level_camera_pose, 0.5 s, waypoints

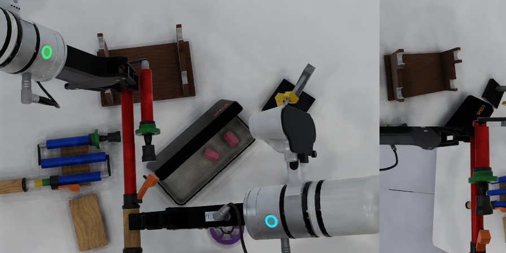R -49 725 75, -87 50 -1, 50 86 9, 31. L -82 717 246, 50 86 9, 87 -50 0, 15. Camera 924, 0 97 26, 100 0 0
R488681269413550499550586509031 L479679312550586509587450500015

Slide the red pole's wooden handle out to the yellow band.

R483684269413550499550586510032 L479679312550586509587450500000
